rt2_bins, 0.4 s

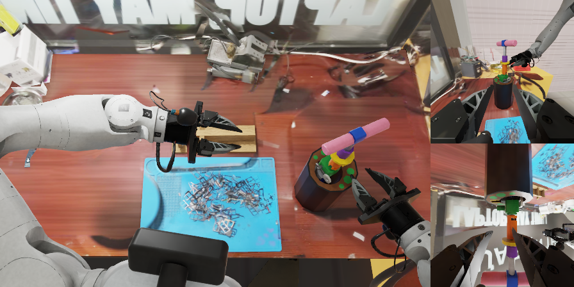R 367 -337 263, 78 55 -30, -57 82 1, 44. L 392 -43 306, 9 -98 -17, -100 -9 0, 43. Camera 0 -62 1121, 41 7 -91, 17 -98 0

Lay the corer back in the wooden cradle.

0 136 152 119 130 125 140 117 128 128 128 128 128 128 118
